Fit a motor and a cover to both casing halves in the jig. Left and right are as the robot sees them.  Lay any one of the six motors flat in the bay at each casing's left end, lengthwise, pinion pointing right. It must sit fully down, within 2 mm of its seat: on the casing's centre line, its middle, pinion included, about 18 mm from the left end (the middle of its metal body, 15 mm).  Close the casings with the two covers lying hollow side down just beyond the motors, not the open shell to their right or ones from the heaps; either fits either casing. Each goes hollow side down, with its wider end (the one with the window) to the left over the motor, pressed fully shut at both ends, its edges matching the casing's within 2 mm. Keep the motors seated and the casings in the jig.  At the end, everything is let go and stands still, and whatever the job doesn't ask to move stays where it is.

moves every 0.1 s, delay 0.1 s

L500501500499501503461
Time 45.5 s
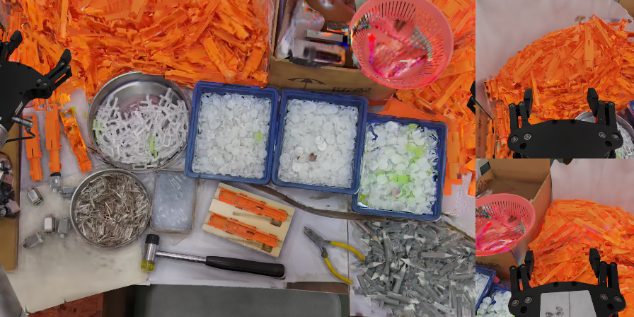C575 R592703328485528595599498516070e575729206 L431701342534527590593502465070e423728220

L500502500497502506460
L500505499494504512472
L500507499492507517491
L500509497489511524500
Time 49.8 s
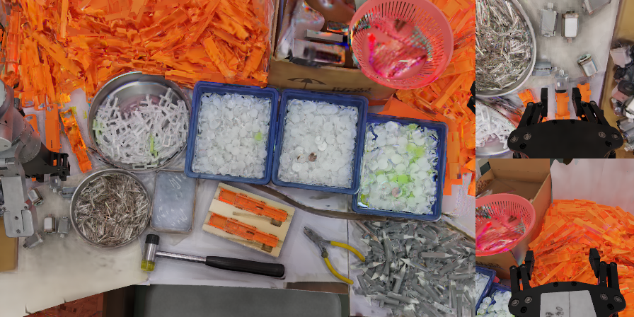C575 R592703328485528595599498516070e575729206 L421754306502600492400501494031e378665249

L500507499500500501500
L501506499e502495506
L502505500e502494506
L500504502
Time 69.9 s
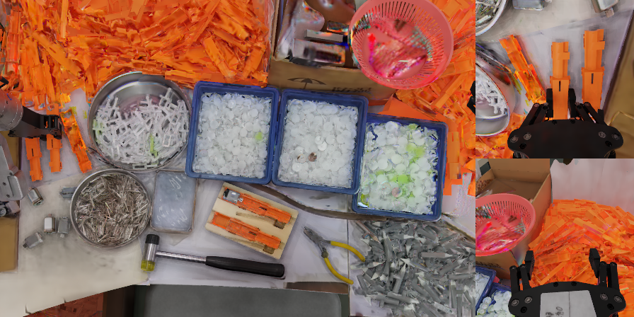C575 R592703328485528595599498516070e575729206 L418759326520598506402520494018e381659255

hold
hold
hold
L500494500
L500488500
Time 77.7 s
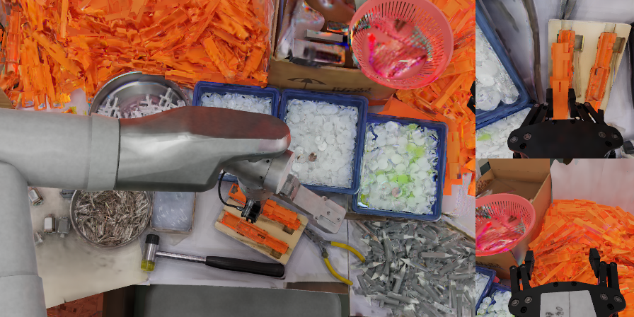C575 R592703328485528595599498516070e575729206 L510755294506600498457501410018e431664291

L499493499
L498489500
L496489500
L493490498e494487499
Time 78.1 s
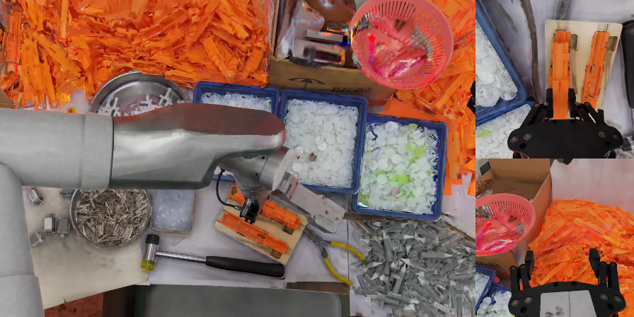C575 R592703328485528595599498516070e575729206 L509752293508600496456500410018e429663291

L490493496e492487498
L488496498
L489498497
L492498498
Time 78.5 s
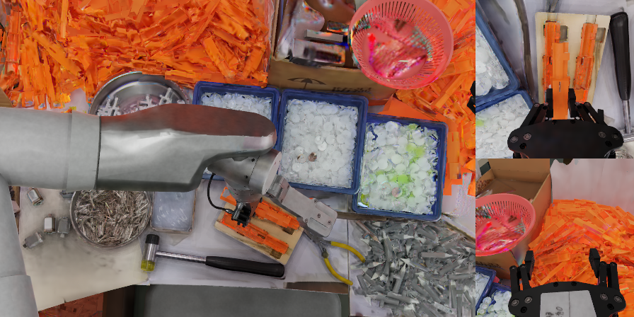C575 R592703328485528595599498516070e575729206 L505750291508600496456500410018e426660291

L493499498
L493500498
L493500498e496492499
L493500498e497491499
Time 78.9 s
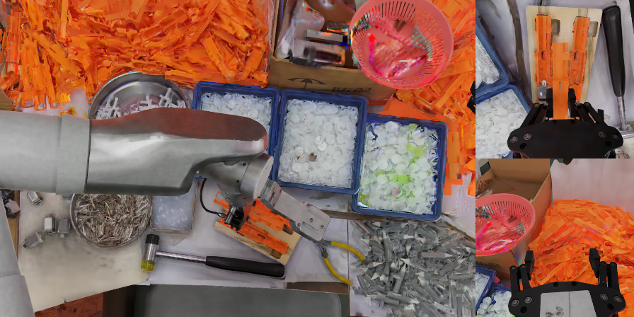C575 R592703328485528595599498516070e575729206 L503750289508600495457499410018e424659290

L494500500
L497500501
hold
hold
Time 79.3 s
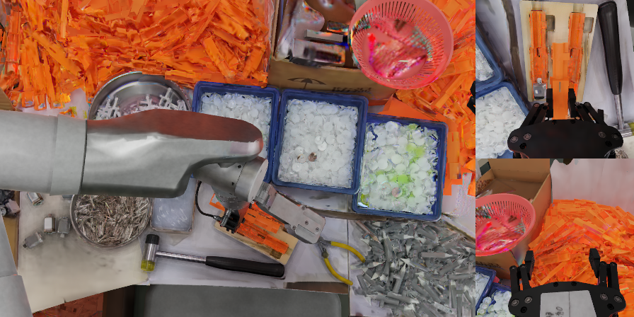C575 R592703328485528595599498516070e575729206 L502750289508600496457500410018e424657290

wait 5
L504500503500501500500
L508500504500502501500
L514500505501503501500
L516500504501503500500
L512500502
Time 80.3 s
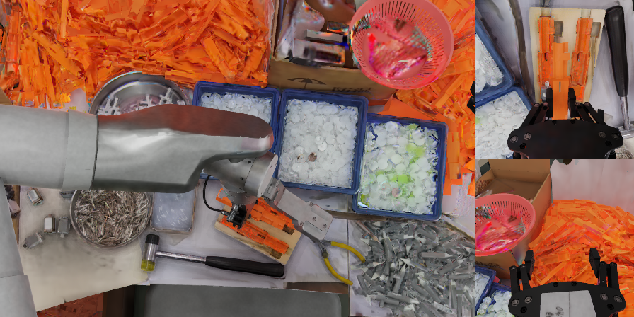C575 R592703328485528595599498516070e575729206 L506750291507600496454500411018e428656291

L511500502
L511501501500502500500e513493503
L510501500e513492503
L505501502
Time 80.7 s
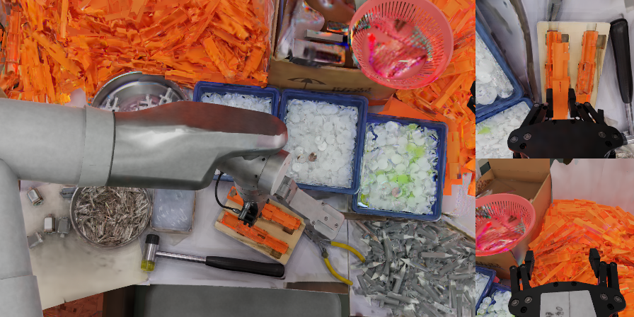C575 R592703328485528595599498516070e575729206 L510751292507600496453500412018e432656292

L505503501
L505504500
L504504499
L502504499
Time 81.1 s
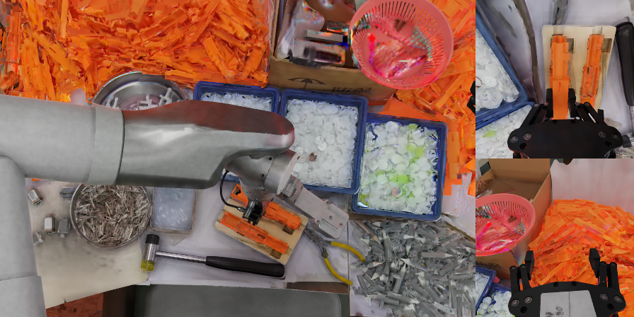C575 R592703328485528595599498516070e575729206 L511752292507600496453500412018e434655292

L502504499e505496501
L501504499e505494501
L501502500
hold
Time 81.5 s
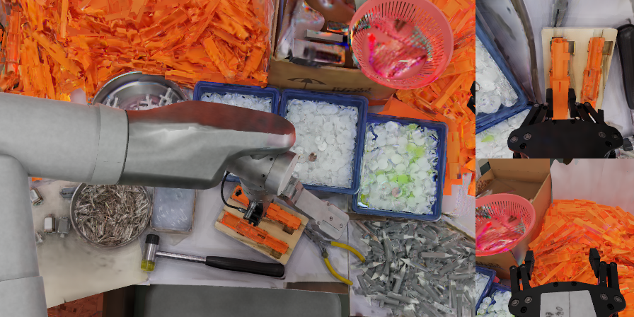C575 R592703328485528595599498516070e575729206 L511753292507600496453500412018e435654292

hold
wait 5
L500503500
L500505500
L499505499
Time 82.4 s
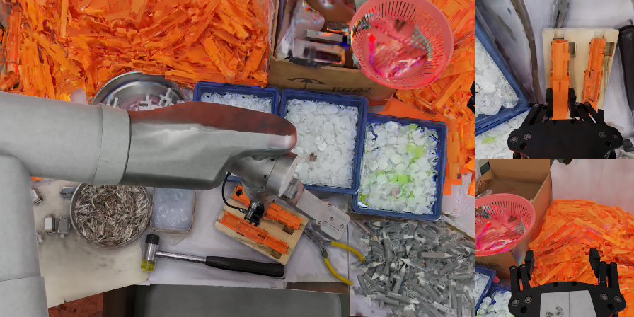C575 R592703328485528595599498516070e575729206 L511754292507600496453500412018e435655292

L500504500
L500504500
L500504500
L500503500
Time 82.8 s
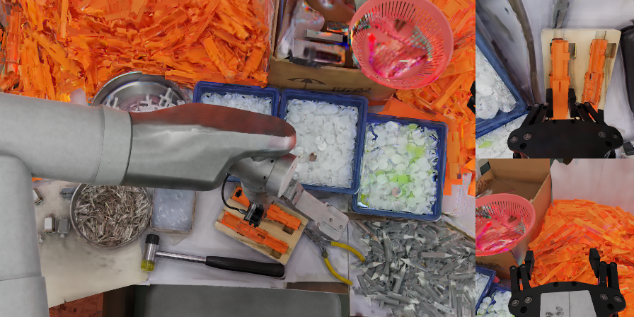C575 R592703328485528595599498516070e575729206 L511755292507600496453500412018e436655292

L500503500e503495500
L500504500e503494500
L499504500
L499504500
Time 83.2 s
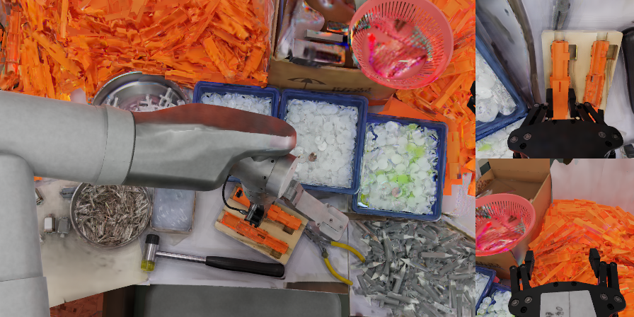C575 R592703328485528595599498516070e575729206 L511756292507600496453500412018e437655292

L500503500
L500502500
L500502500
L500502500
L500502500
L499502500
L499502500
L499502500
L499502500
L499502500
L499502500
L498502500499499500500
L497501500
L494501501500497500500
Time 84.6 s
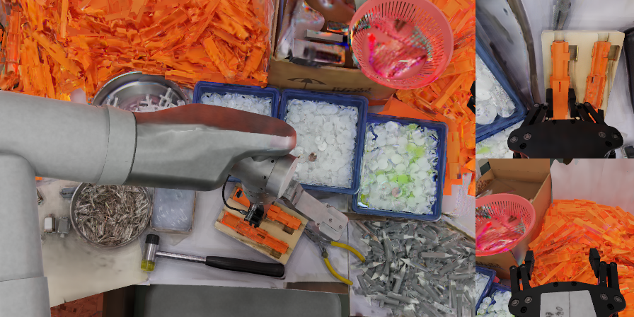C575 R592703328485528595599498516070e575729206 L511757292507600496453500412018e436655292

L492501501500496500500
L493501500500497500500
L493501500499497500500
L492501500499496500500
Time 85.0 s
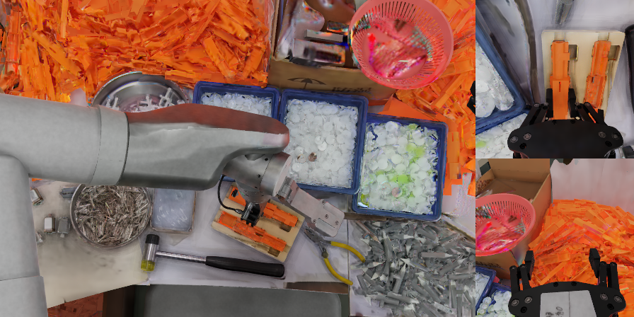C575 R592703328485528595599498516070e575729206 L510757293508600496457500410018e434655292

L493501500e497494499
L495501499e501492500
L495502499
L497502499
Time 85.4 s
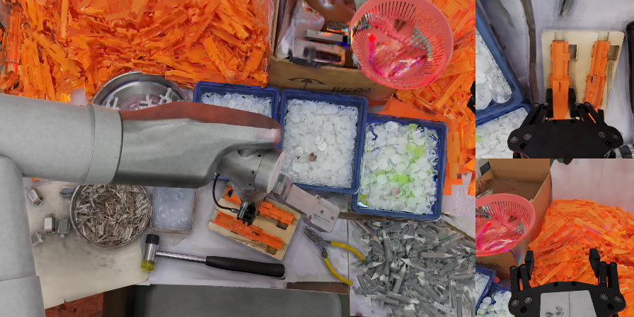C575 R592703328485528595599498516070e575729206 L508757293509600496460500409018e433654292

L498501499
L498501499
L498501498
L498501498
L498501499
L498501499
L498501499
L498500499500499501514
L498499499500499501509
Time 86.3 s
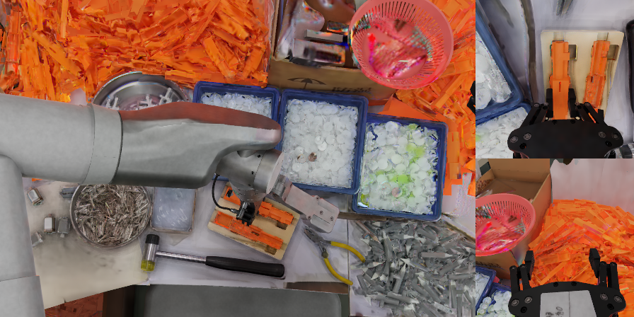C575 R592703328485528595599498516070e575729206 L507757293508600496460500408021e433654292

L500499499500500500505
hold
hold
hold
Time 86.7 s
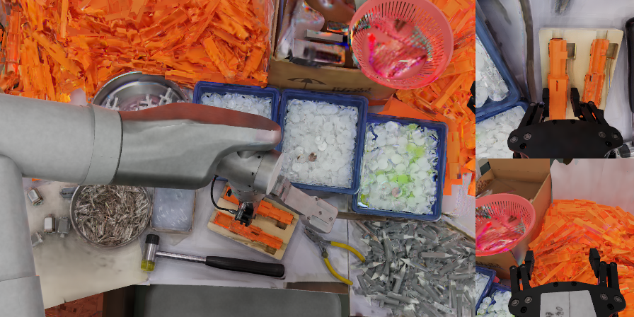C575 R592703328485528595599498516070e575729206 L507757293507600496460500408027e433654292

hold
hold
hold
hold
hold
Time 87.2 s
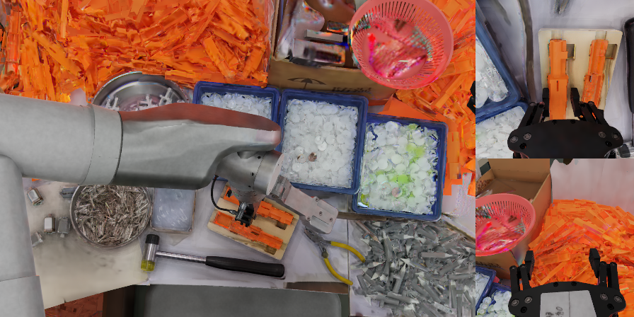C575 R592703328485528595599498516070e575729206 L507757293507600496460500408027e433654292

hold
L500496500
L500493500
L495488500
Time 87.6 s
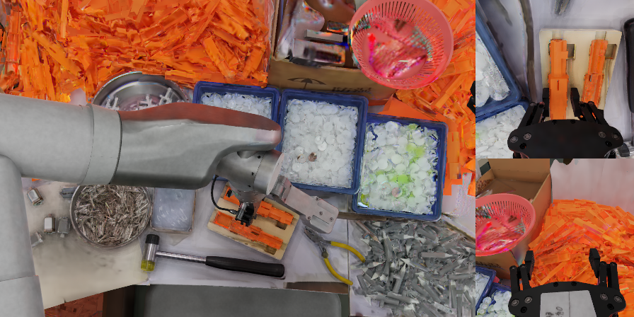C575 R592703328485528595599498516070e575729206 L507755293508600497460500408027e432652292

L490485499500498500500
L476486498500496501518
L464490496500494501518e469485488
L449495495500492502512
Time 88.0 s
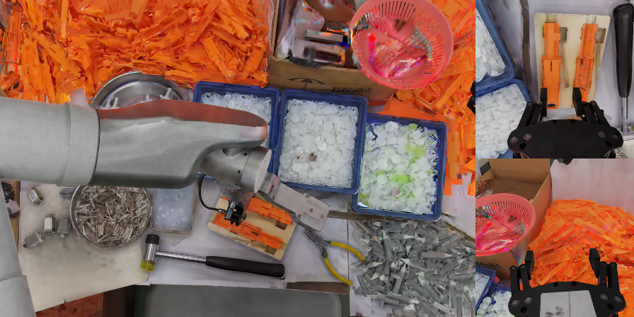C575 R592703328485528595599498516070e575729206 L499750292508600497465500406042e423649288

L439499494501491502500
L434501493501490502500
L433501492500490502500
L434500492500490502500
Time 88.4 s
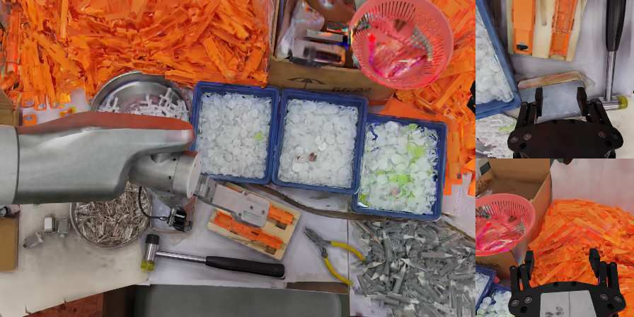C575 R592703328485528595599498516070e575729206 L477750291506600499475500403044e406645280

L434500491500489502500
L435500491500489502500
L435500491499489502500e455515438
L436503491499489502500e459526433
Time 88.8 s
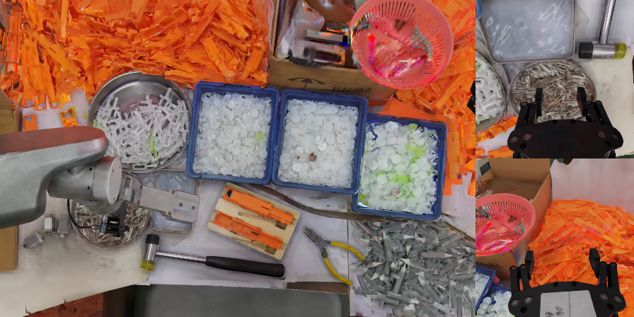C575 R592703328485528595599498516070e575729206 L446750289502600500490500401044e386645258

L438507490499488501500
L447510491499491500500
L454512494500491500500e487526451
L469510496500494501500e493521468
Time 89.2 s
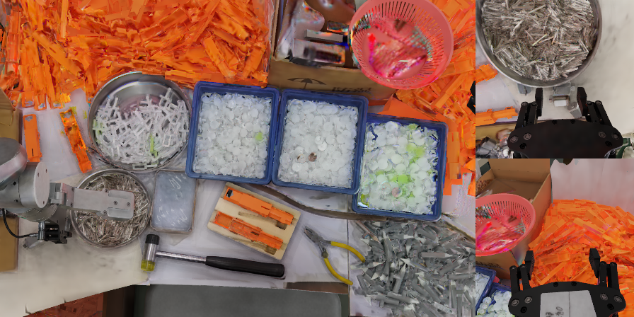C575 R592703328485528595599498516070e575729206 L424753287500600500502500400044e375654237

L481509496499496500500
L491505497
L496503498
hold
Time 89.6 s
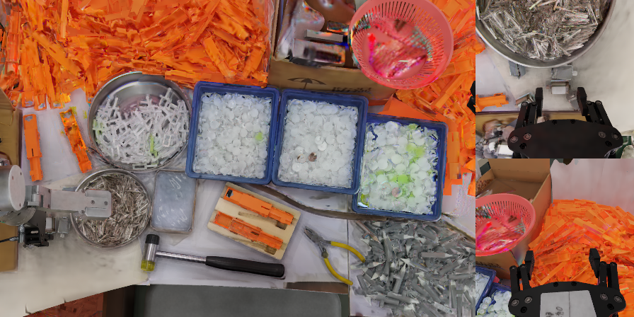C575 R592703328485528595599498516070e575729206 L420755286500600500506500400044e373658230

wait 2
L498502500
L498504500
L499505500
L499505499
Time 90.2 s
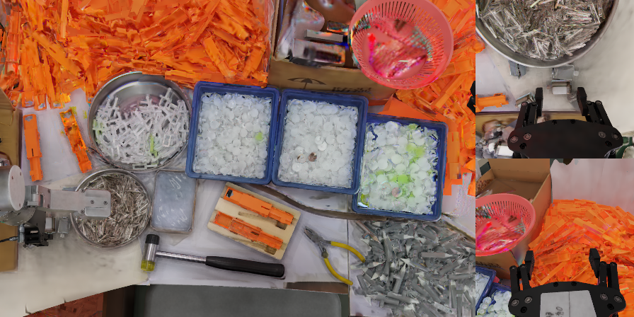C575 R592703328485528595599498516070e575729206 L419756286500600500506500400044e373658231

L499504499
L500504499
L500503499
L500503499
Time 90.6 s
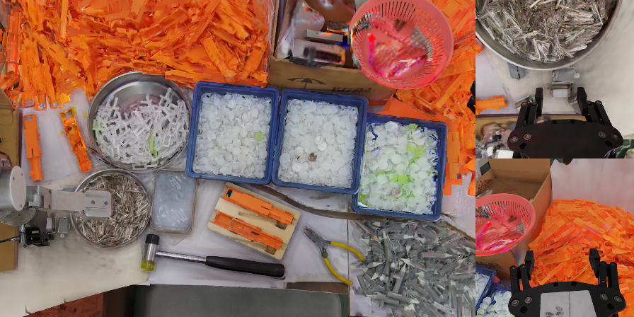C575 R592703328485528595599498516070e575729206 L419757286500600500506500400044e373658232

L500504499
L499505499e500505500
L499505499e500505500
L499506497
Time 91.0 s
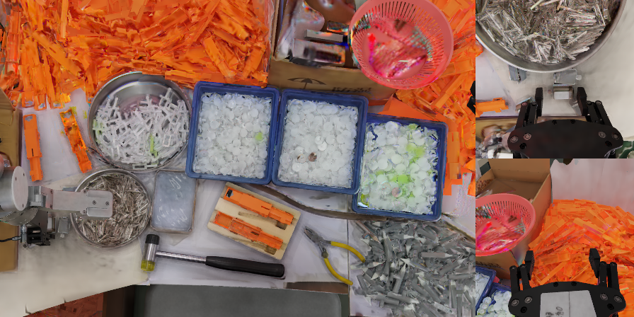C575 R592703328485528595599498516070e575729206 L420759287500600500505500400044e373658232

L499505497
L500504499
L500503500
L500503500
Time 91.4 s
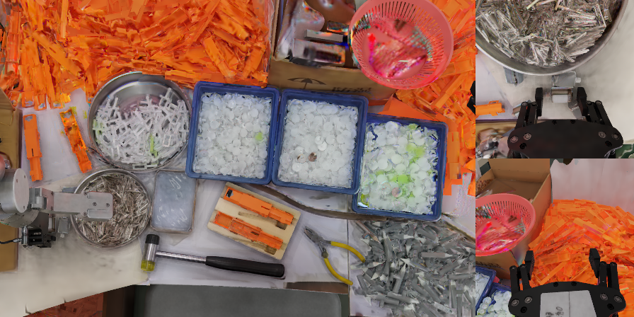C575 R592703328485528595599498516070e575729206 L419760286500600500506500400044e373659232

L500502499500500500481
L500502499500500500481
L500501499500500500487
L500501498500500500494
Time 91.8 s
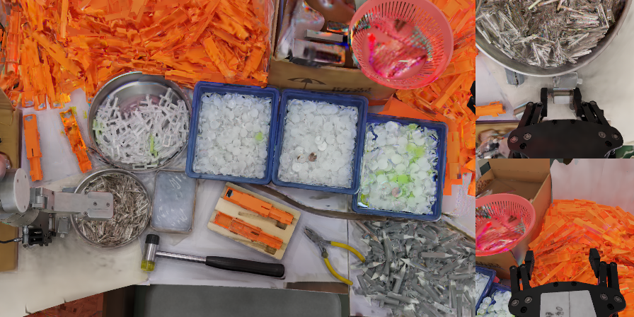C575 R592703328485528595599498516070e575729206 L419761287500600500506500400032e373659233

L500501498500500500494
L500501498499500500494
L499501498499500500504
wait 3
L500495499
L500489499
L505480502501504500500
L510474505502508500500
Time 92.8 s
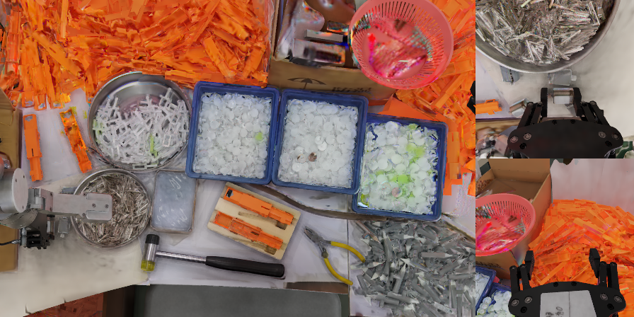C575 R592703328485528595599498516070e575729206 L419757285500600498504498400032e373659232

L526477506504519499500
L537482506505528499500
L552489504504539499500
L561495506504546498500
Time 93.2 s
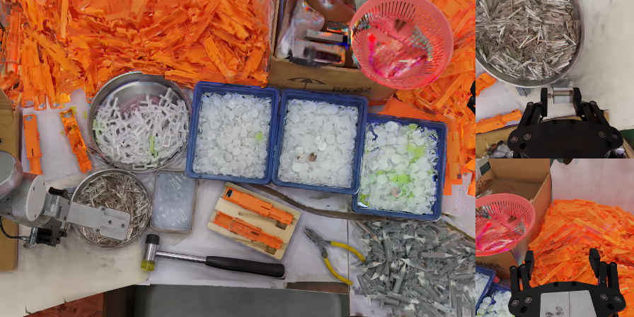C575 R592703328485528595599498516070e575729206 L433750286501600502467503406032e375657239

L566498505504550497500
L566499503504550497500e523498555
L567499503503550496500e529500556
L567499502502549496500
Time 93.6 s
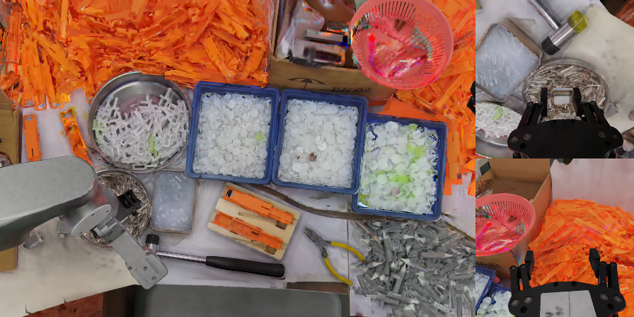C575 R592703328485528595599498516070e575729206 L460750286509600503413509452032e385654260

L565501505503548496500
L566503504502548495500
L557507503501542496500
L548508504501535497500
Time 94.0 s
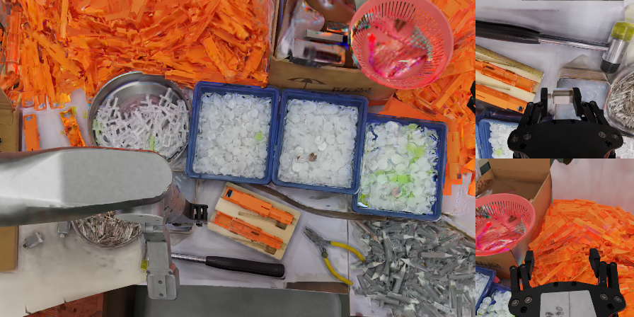C575 R592703328485528595599498516070e575729206 L484752286515599497403515517031e401654278

L532507503500523498500
L522505502500513498500e517511511
L511502502500506499500e506509504
L505500500
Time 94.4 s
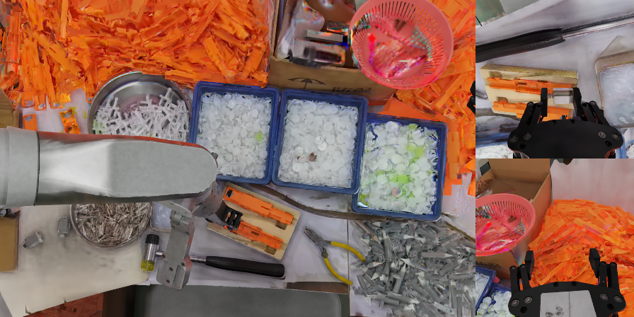C575 R592703328485528595599498516070e575729206 L493755286515599492410517539031e411656285

L502499502
L502499501
L502498501
L502498501
L502499501
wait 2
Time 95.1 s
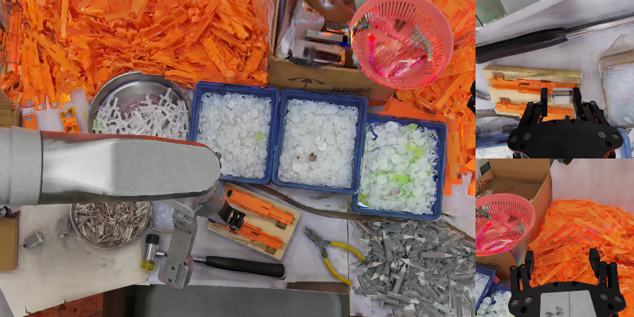C575 R592703328485528595599498516070e575729206 L494755286516598492410517540031e411657285

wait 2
L499500501
L499501501
L499503501
L499504500
L498505499
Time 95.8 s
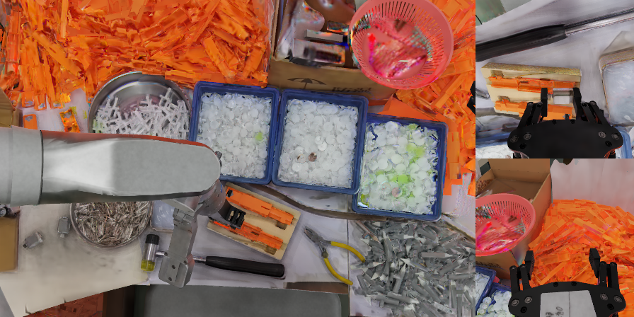C575 R592703328485528595599498516070e575729206 L494755287516599493410517540031e412657285

L497505499
L498505499501500503500
L499505498502500505500
L501505497502500507500
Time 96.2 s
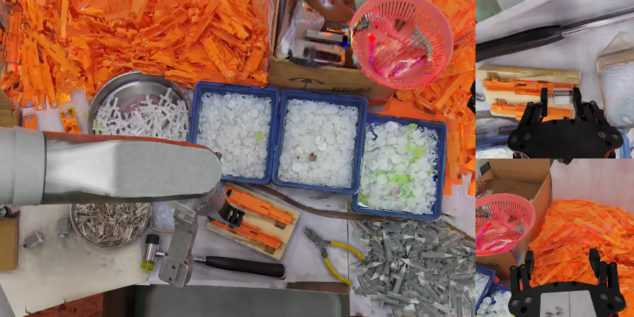C575 R592703328485528595599498516070e575729206 L494757287512599495409513540031e414658286

L501504497502500507500
L501503498501500505500
L500503498500500503500
L499503499
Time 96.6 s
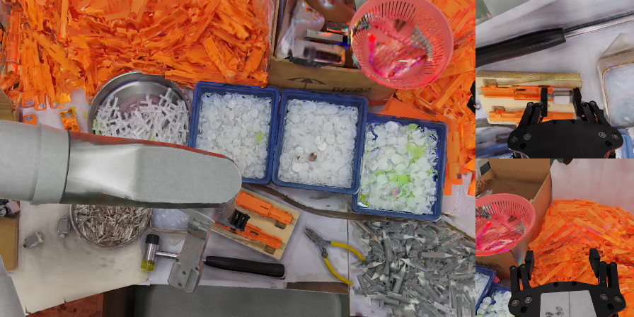C575 R592703328485528595599498516070e575729206 L494758287505600498409506540031e419657288

L499502499e505493502
L499502499e505492502
L499502500
L499502499
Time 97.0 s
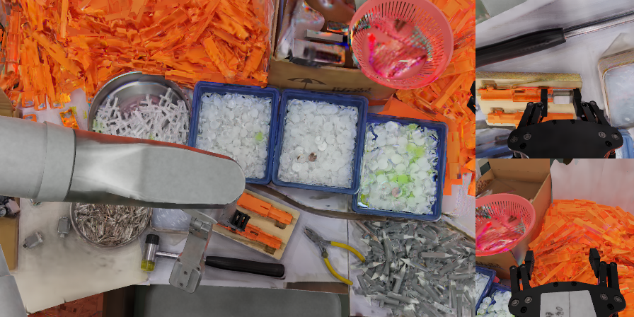C575 R592703328485528595599498516070e575729206 L494758287505600497408505540031e420656289

L499502499
L499502499
L500500500
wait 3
L500500500500500500514
L500499500500500500509
L500499499500500500506
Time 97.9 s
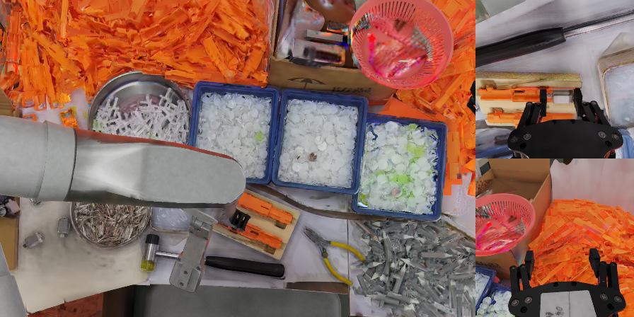C575 R592703328485528595599498516070e575729206 L494758287505600497408505540040e420656289

hold
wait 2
L500496499
L500492499
L495486503
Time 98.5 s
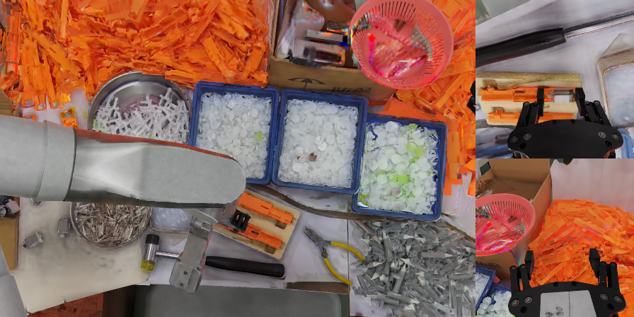C575 R592703328485528595599498516070e575729206 L494757286505600497408505540040e419654288

L490481505500498500500
L476483511500494500487
L464487515500493501487
L449494520500490502491e462489475
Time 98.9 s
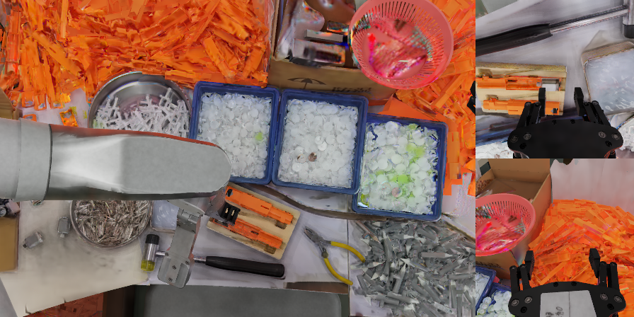C575 R592703328485528595599498516070e575729206 L486750290504600497406505535030e411651284

L440498523499488501500e459493470
L435499525499487501500
L434500527499486502500
L435500527499486502500
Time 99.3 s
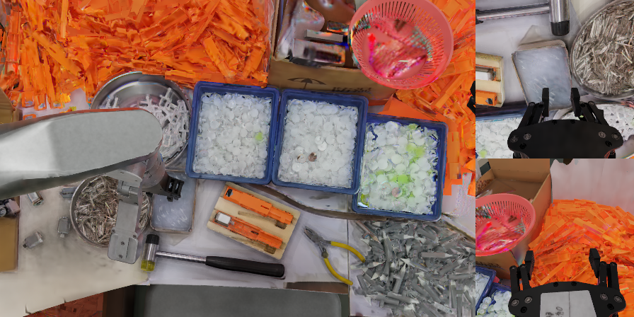C575 R592703328485528595599498516070e575729206 L461750300502600495402503519028e396649273

L434500526499486501500
L434500526499486501500
L433500526499486501500
L435502526499486501500e486512481
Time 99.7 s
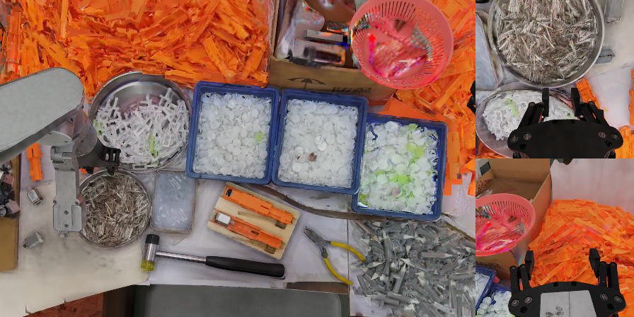C575 R592703328485528595599498516070e575729206 L436750311502600493400502502028e387650264

L434505525499486501500e490513487
L443511520499488501500
L452513517499490501500
L468511511499493501500
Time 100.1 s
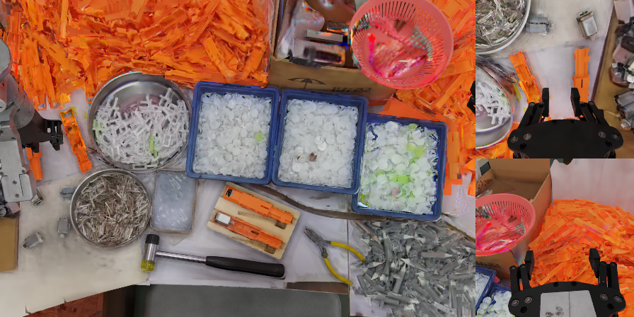C575 R592703328485528595599498516070e575729206 L414753320502600492401501485028e385653260

L480508508499496501500
L492504504
L496501501
L499500500
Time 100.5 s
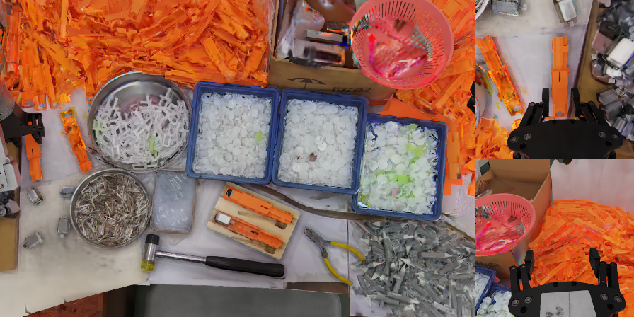C575 R592703328485528595599498516070e575729206 L409755322502600491402500482028e385655261

hold
L499503500
L499505500
L499506500
L500506500
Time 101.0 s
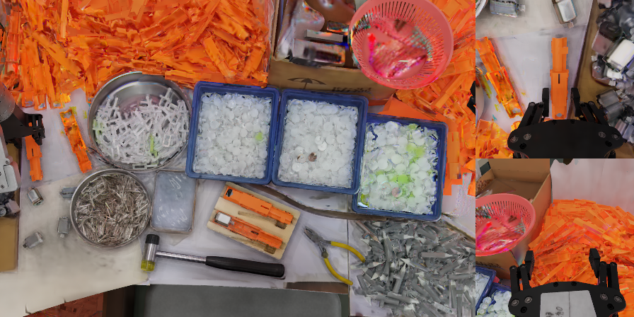C575 R592703328485528595599498516070e575729206 L409757322502600491402500482028e385655262

L500506500
L500506500
L500506500
L500506500
